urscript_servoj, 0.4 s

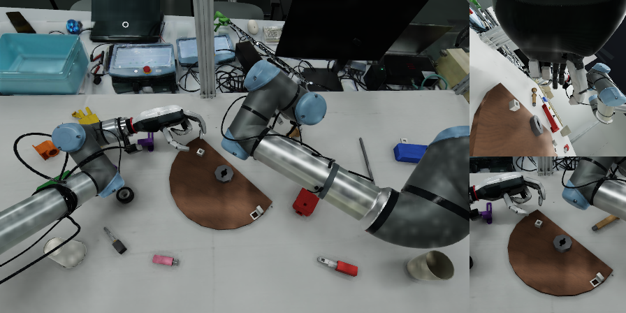R joints 49 -25 53 -227 -88 -143, 786 -246 100, -6 -34 -94, 84 49 -23, 48, tips -29 104 194, -30 167 194, -52 159 185, -19 106 114, -62 116 85. L joints -48 -139 -43 -50 108 41, 652 40 162, -72 -65 24, -69 71 -15, 63, tips -65 -91 183, -64 -173 185, -84 -159 173, -37 -102 119, -79 -117 77. Camera 186 -29 844, 50 -7 -86, -6 -100 5
servoj([0.8545, -0.4397, 0.9319, -3.9676, -1.5272, -2.4999]) # right
rq_move(138) # right
set_thumb([-0.029, 0.104, 0.194]) # right
set_index([-0.030, 0.167, 0.194]) # right
set_middle([-0.052, 0.159, 0.185]) # right
set_ring([-0.019, 0.106, 0.114]) # right
set_little([-0.062, 0.116, 0.085]) # right
servoj([-0.8358, -2.4330, -0.7461, -0.8736, 1.8862, 0.7138]) # left
rq_move(102) # left
set_thumb([-0.065, -0.091, 0.183]) # left
set_index([-0.064, -0.173, 0.185]) # left
set_middle([-0.084, -0.159, 0.173]) # left
set_ring([-0.037, -0.102, 0.119]) # left
set_little([-0.079, -0.117, 0.077]) # left

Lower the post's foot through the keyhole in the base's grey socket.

servoj([0.8239, -0.3917, 0.8681, -3.9617, -1.5067, -2.5637]) # right
rq_move(147) # right
set_index([-0.030, 0.167, 0.195]) # right
rq_move(110) # left
